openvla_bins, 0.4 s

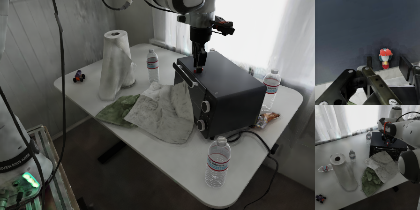R 160 -150 830, 3 78 62, 6 62 -79, 47. Camera 626, -6 -79 -61

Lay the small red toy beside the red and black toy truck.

128 128 128 128 128 127 0
